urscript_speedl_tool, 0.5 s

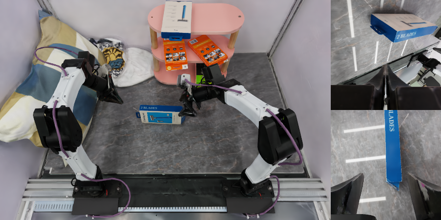R 42 782 482, -86 51 4, 8 6 100, 74. L -216 764 504, 56 82 14, 80 -58 17, 0. Camera 944, -3 86 51, 100 3 0

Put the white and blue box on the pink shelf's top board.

speedl(in_tool([0.000, 0.000, -0.001, 0.00, -0.01, 0.01]), a=5) # right
rq_move(32) # right
speedl(in_tool([0.001, -0.001, 0.002, -0.01, -0.01, -0.01]), a=5) # left
rq_move(255) # left
